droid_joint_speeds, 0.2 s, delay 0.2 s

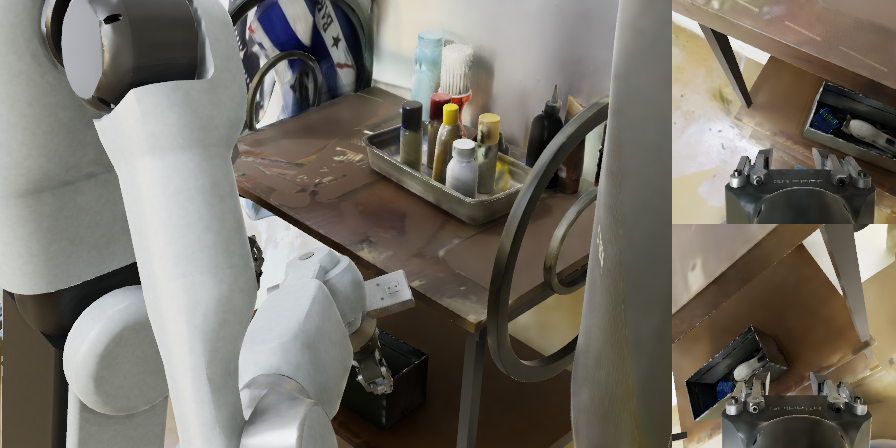R joints -78 53 -8 112 86 -10 46, 352 -119 199, 53 23 -82, -34 -83 -45, 49. L joints 45 -44 46 -115 -104 -17 -81, 319 175 204, 36 17 -92, 50 -87 4, 49. Camera -340 -889 1056, 53 67 -52, 78 -62 0

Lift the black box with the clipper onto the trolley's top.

[0.10, 0.09, -0.12, -0.16, -0.18, -0.01, -0.07, 0.53, 0.07, 0.01, 0.07, 0.11, 0.16, -0.06, 0.25, 0.52]
